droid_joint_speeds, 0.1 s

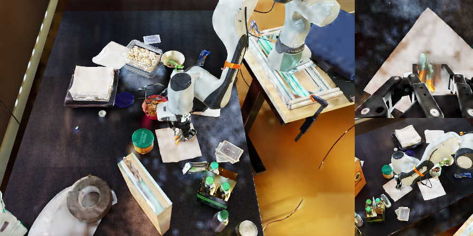R joints 9 44 12 -101 -12 143 -4, 611 234 19, -2 1 -100, -54 84 2, 41. Camera 811 755 1016, -18 -51 -84, -95 32 1

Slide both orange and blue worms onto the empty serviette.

[-0.03, 0.01, 0.03, 0.00, -0.04, 0.00, 0.02, 0.53]
